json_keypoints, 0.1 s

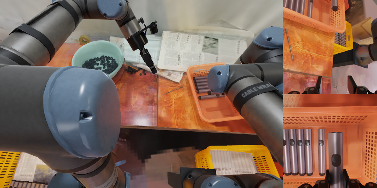R 409 -363 158, 1 -5 -100, -99 -14 0, 23. L 461 -31 235, -53 -51 -68, -76 -7 64, 44. Camera 74 -2 750, 46 4 -89, 5 -100 -2
{"right": {"points": [408.1, -356.5, 278.2, 430.4, -359.8, 158.4, 388.1, -365.8, 158.3]}, "left": {"points": [523.9, 30.6, 316.1, 436.4, -33.1, 255.1, 485.4, -28.7, 213.9]}}

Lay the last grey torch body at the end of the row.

{"right": {"points": [405.5, -368.8, 247.4, 416.8, -374.1, 127.6, 396.7, -377.1, 127.6]}, "left": {"points": [523.8, 30.6, 316.2, 436.6, -33.1, 254.9, 485.2, -28.7, 214.2]}}
